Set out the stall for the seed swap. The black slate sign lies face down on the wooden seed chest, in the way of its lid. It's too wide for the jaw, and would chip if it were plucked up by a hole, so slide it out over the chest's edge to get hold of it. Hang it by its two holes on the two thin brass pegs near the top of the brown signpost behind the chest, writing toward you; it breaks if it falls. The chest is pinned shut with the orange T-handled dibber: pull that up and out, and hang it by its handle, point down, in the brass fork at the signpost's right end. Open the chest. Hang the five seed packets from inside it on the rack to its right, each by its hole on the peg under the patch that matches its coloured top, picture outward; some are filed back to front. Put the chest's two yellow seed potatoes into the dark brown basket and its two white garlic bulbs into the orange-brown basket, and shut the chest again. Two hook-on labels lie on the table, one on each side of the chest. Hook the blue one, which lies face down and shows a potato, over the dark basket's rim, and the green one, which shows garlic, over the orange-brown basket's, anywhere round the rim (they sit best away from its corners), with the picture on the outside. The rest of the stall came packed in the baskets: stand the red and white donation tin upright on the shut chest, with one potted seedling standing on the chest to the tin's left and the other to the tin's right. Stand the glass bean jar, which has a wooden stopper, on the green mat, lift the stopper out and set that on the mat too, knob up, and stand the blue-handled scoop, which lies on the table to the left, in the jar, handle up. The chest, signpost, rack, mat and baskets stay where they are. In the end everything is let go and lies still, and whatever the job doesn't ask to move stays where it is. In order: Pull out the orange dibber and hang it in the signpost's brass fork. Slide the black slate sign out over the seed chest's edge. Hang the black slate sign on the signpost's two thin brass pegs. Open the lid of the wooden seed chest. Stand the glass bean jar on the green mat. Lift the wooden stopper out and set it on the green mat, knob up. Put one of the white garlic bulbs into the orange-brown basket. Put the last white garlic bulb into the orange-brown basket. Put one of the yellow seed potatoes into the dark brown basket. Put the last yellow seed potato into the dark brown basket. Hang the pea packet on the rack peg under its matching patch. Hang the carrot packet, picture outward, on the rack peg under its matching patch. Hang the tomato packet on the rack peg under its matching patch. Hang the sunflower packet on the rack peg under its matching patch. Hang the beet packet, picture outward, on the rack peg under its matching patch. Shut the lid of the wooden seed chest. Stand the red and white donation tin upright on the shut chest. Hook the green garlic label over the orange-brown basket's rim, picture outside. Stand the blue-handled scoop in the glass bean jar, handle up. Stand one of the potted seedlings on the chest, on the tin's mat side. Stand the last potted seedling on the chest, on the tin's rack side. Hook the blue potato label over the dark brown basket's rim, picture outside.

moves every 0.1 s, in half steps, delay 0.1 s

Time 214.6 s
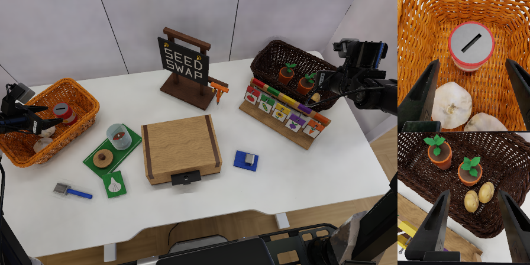C562 R594643374505567574600500493053 L386667355542566562583500444073

L496500499
L496500499
L496500499
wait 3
L508512510498500500500
L512522519
L518528522
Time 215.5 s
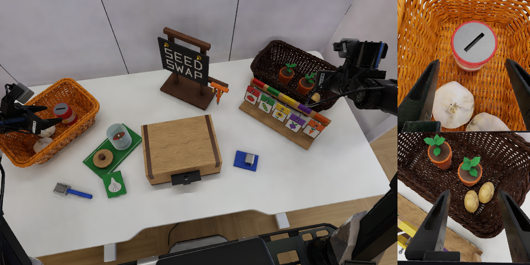C562 R594643374505567574600500493053 L385668356542566562583500444073

L522524521498500502500
L517516518
L513510515
L512510513
L514510513
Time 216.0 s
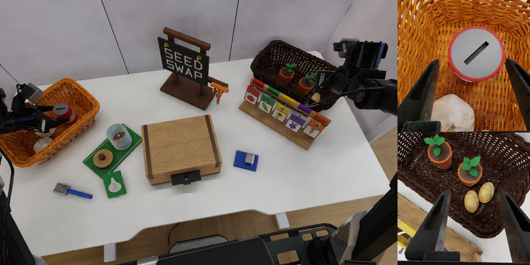C562 R594643374505567574600500493053 L388672359542567561583499445073

L514510513
L514510513
L511506508
L507502506
L505500503
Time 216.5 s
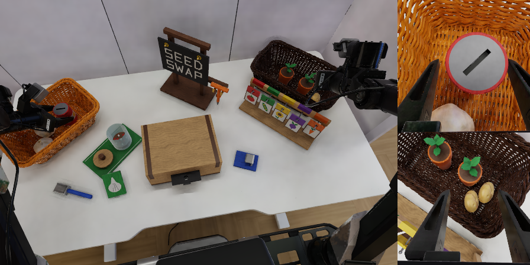C562 R594643374505567574600500493053 L389675361542567561583499445073

L505500503
L505500503
L506500501
L506500501
hold
hold
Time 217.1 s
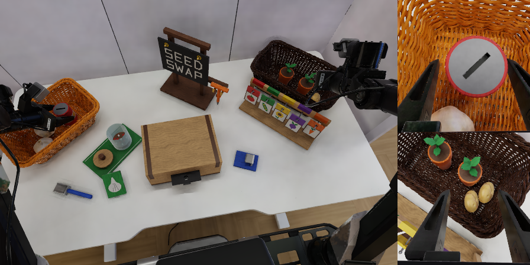C562 R594643374505567574600500493053 L390674362542567561583499445073

hold
hold
L500500500500500500460
L500500500500500500460
L500500500500500500460
L500500500500500500460
